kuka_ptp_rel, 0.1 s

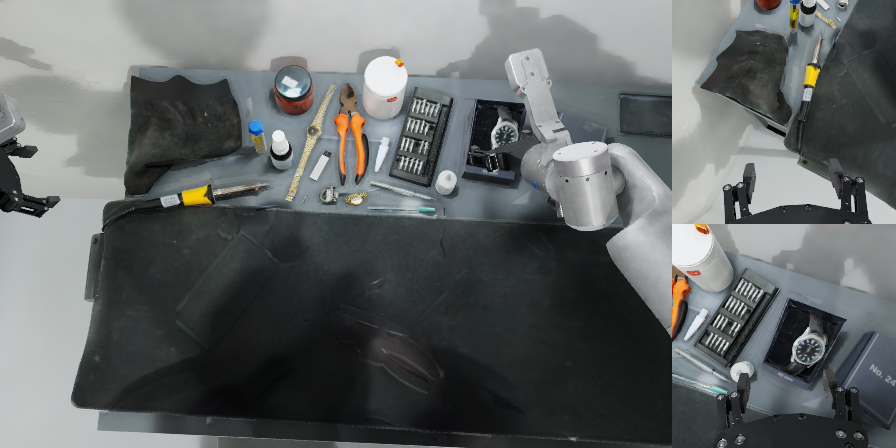R joints 79 57 -83 -94 108 52 -28, 551 -228 138, 50 19 -85, 34 -94 0, 69. L joints -98 76 100 -76 -42 22 -71, 460 393 202, 29 -50 -82, -87 -50 0, 70. Camera 142 -10 1208, 26 1 -97, 4 -100 0

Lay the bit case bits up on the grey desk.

R: PTP_REL {A1 0.84, A2 2.86, A3 -0.42, A4 -0.35, A5 -7.36, A6 0.86, A7 9.67}
R: GRIP(70.6)
L: GRIP(70.6)
